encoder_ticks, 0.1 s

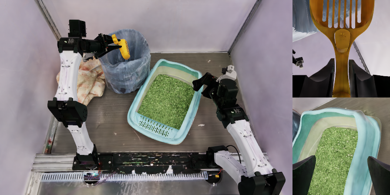R joints 7 52 45 -15 2 29, 320 -250 249, 93 9 -36, -9 -89 -44, 87. L joints -2 112 129 -66 41 -111, 468 157 374, 50 -67 -55, 85 25 46, 21. Camera -154 28 978, 49 0 -87, -1 -100 0
2129,2634,2565,1872,2073,2376,87,2028,3319,3515,1299,2513,781,21

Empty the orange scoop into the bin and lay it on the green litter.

2129,2634,2565,1872,2073,2376,87,2028,3316,3512,1304,2512,783,0
